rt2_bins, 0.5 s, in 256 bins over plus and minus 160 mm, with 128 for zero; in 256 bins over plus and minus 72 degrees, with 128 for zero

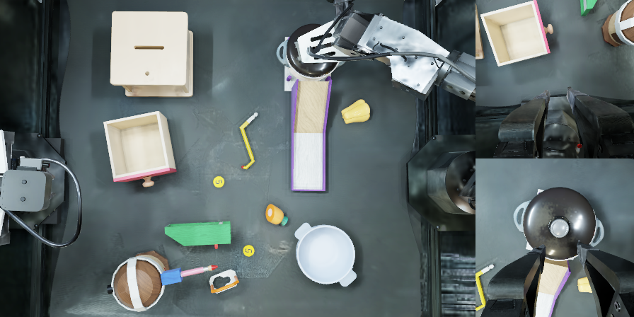R 259 -166 138, 30 10 -95, 25 -97 -2, 32. L -9 296 251, 0 -34 -94, -100 1 0, 19. Camera -3 1 854, 6 -1 -100, 0 -100 1

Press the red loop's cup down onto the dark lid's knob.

0 145 63 122 122 137 118 2 128 128 128 128 128 128 177
